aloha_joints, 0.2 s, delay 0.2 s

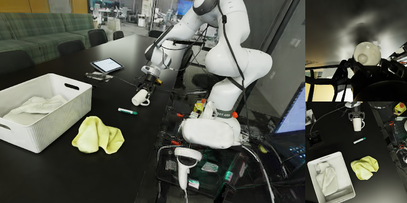R joints -68 46 27 -118 24 131 -135, 436 -199 47, 13 69 -71, -95 29 11, 79. Camera 170 660 575, 18 -83 -53, -95 -29 14
[-1.181, 0.799, 0.466, -2.052, 0.419, 2.291, -2.360, 0.90]

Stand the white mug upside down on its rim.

[-1.200, 0.835, 0.471, -2.006, 0.436, 2.285, -2.397, 0.44]
